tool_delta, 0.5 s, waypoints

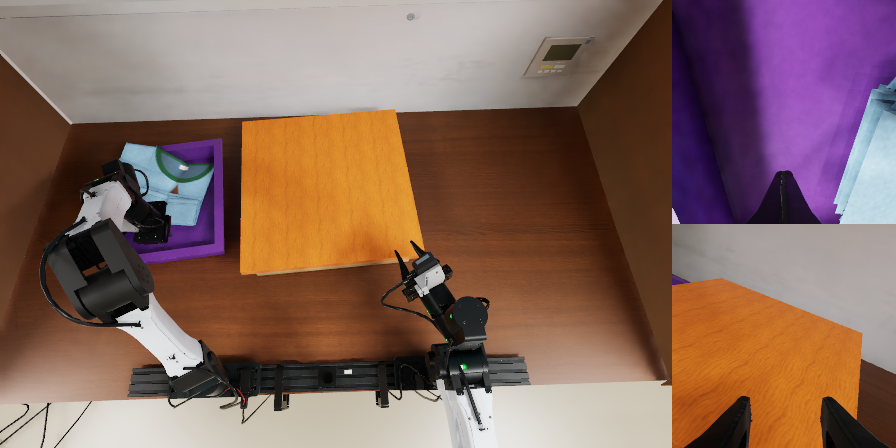R 136 715 266, -46 4 89, 86 -24 45, 35. L -443 860 369, 2 100 5, -7 -5 100, 0. Camera 918, -1 91 42, 100 1 0

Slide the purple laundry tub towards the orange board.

R500500500500500500499 L505430506498502498500
